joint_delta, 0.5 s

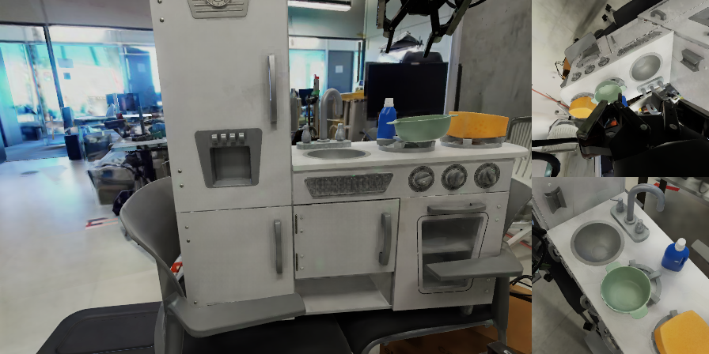R joints 20 7 -22 -117 -13 150 50, 685 -35 301, 49 -14 -86, 60 77 21, 62. Camera 211 407 215, 92 -30 -24, -32 -95 -5

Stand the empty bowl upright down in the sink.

R460550482571586405549484
